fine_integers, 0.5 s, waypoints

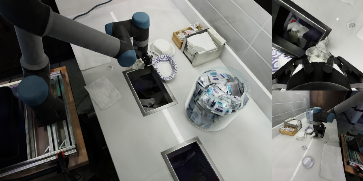R 518 88 26, 0 -1 -100, -58 82 0, 62. Camera 264 -575 896, 17 49 -85, 94 -33 0
51818,8819,2636,9519,-29913,75,6191

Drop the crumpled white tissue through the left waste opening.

51875,8656,3794,9686,-29873,71,2178
